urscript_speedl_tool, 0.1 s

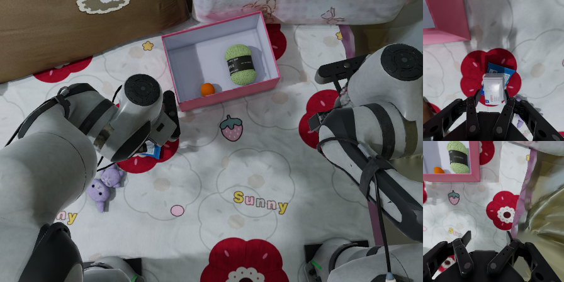R 294 912 252, 0 100 0, 97 0 25, 89. L -204 1052 261, -20 98 -1, 17 3 -99, 62. Camera 1111, 0 97 22, 100 0 0

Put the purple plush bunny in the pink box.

speedl(in_tool([0.000, 0.000, 0.000, 0.00, 0.00, 0.00]), a=5) # right
rq_move(1) # right
speedl(in_tool([-0.039, 0.007, -0.125, 0.01, -0.02, 0.02]), a=5) # left
rq_move(77) # left
